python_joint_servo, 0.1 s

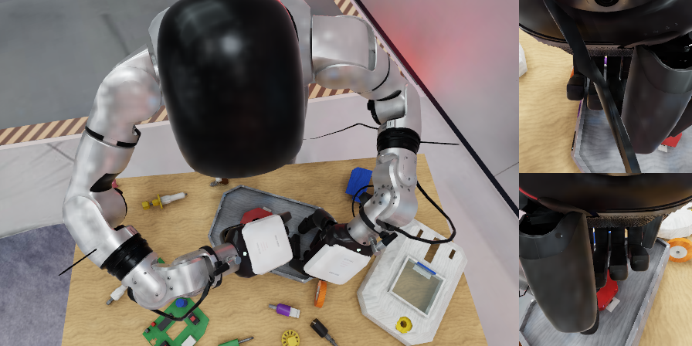R joints -93 -53 58 17 -24 -62 30, 136 10 242, -42 -13 -90, -24 97 -3, 75, tips 9 65 198, -10 197 196, -14 78 131, -32 80 122, -51 87 115. L joints -38 46 2 -19 23 1 -57, 164 96 241, -70 -46 -54, -70 60 39, 5, tips -58 -107 197, -68 -152 184, -50 -79 119, -66 -79 108, -83 -84 96. Camera 295 -6 895, -39 5 -92, 13 99 0
right.servo_j([-1.619, -0.921, 1.004, 0.303, -0.418, -1.075, 0.523])
right.gripper.move(0.075)
right.move_thumb(0.009, 0.065, 0.198)
right.move_index(-0.010, 0.197, 0.196)
right.move_middle(-0.014, 0.078, 0.131)
right.move_ring(-0.032, 0.080, 0.122)
right.move_little(-0.051, 0.087, 0.115)
left.servo_j([-0.669, 0.801, 0.027, -0.336, 0.396, 0.021, -1.001])
left.gripper.move(0.005)
left.move_thumb(-0.058, -0.107, 0.197)
left.move_index(-0.068, -0.152, 0.184)
left.move_middle(-0.050, -0.079, 0.119)
left.move_ring(-0.066, -0.079, 0.108)
left.move_little(-0.083, -0.084, 0.096)

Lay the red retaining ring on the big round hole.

right.servo_j([-1.619, -0.921, 1.004, 0.307, -0.419, -1.079, 0.519])
right.gripper.move(0.067)
right.move_thumb(0.009, 0.064, 0.197)
right.move_index(-0.010, 0.196, 0.196)
left.servo_j([-0.663, 0.800, 0.015, -0.334, 0.412, 0.036, -1.003])
left.gripper.move(0.004)
left.move_thumb(-0.058, -0.106, 0.196)
left.move_index(-0.068, -0.153, 0.184)
